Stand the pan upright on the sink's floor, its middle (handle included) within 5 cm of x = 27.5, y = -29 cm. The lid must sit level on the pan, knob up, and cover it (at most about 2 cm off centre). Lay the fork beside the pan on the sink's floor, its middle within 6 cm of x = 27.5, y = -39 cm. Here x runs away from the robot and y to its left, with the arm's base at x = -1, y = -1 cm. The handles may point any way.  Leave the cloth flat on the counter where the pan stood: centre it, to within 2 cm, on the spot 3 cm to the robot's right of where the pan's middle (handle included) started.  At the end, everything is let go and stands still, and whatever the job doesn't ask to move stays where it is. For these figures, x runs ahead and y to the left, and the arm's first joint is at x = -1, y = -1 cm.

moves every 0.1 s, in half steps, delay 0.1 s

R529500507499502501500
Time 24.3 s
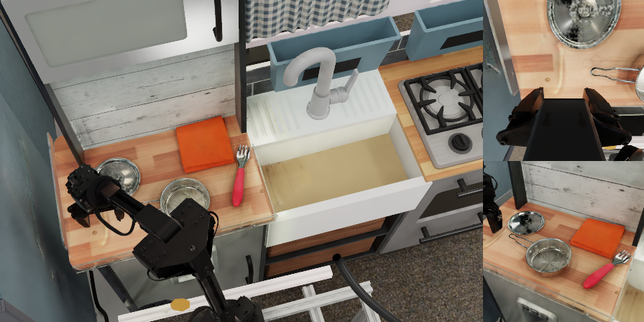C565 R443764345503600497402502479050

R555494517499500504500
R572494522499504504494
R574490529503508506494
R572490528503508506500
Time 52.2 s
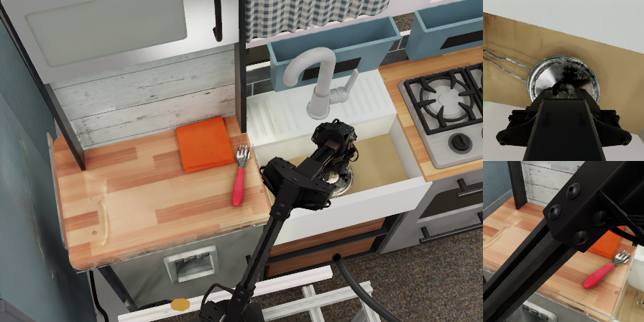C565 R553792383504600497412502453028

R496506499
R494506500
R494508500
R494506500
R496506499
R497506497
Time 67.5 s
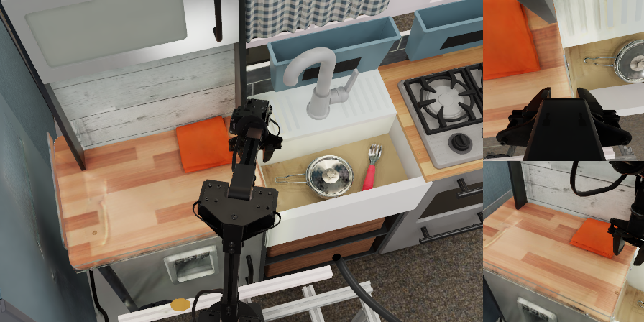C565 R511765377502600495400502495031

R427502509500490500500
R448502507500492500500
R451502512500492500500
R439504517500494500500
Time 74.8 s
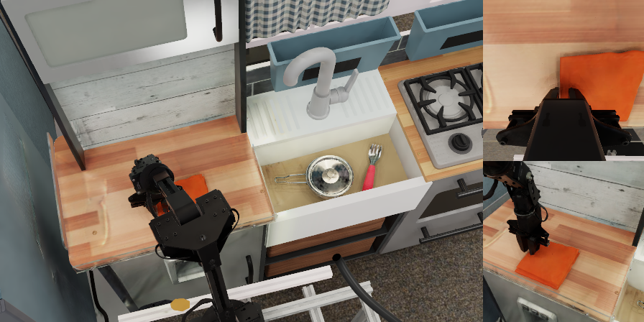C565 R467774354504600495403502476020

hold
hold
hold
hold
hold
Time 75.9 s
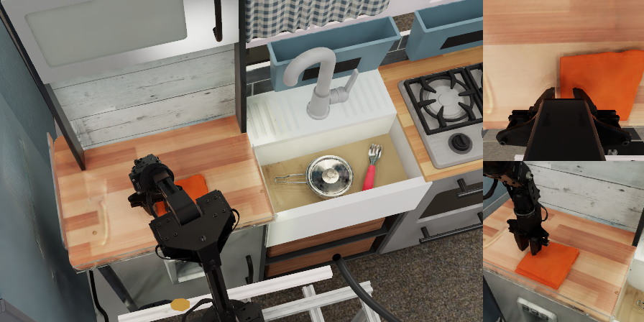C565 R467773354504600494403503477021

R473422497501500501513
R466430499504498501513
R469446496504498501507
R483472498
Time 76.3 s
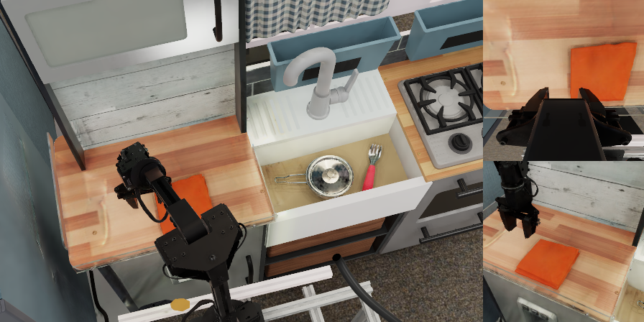C565 R462760353504600494402502478039

R494488500
R500496500
R501496501
R503496500
R503496500
R501496501
R503496500
R503496500
R501496501
R503496500
R503496500
R501496501
R501496501
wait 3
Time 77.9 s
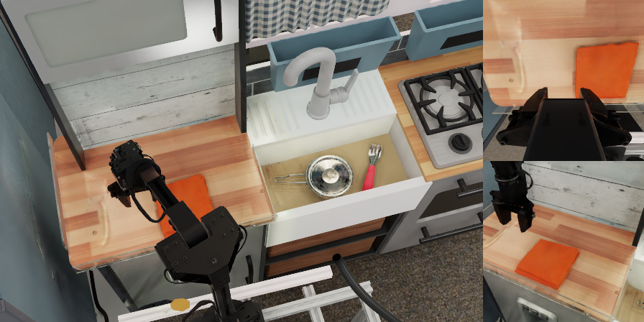C565 R461759353503600495403502478039

hold
hold
hold
hold
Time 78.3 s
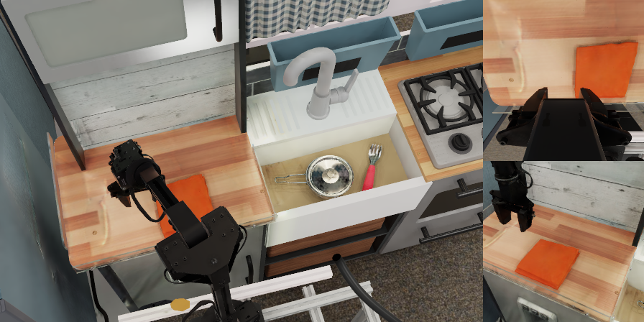C565 R461759353503600495403502478039

hold
hold
hold
hold
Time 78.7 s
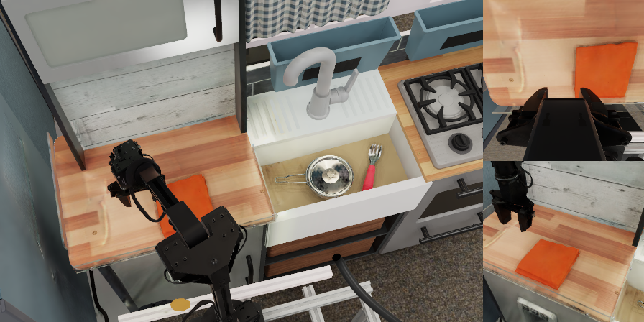C565 R461759353503600495403502478039

done
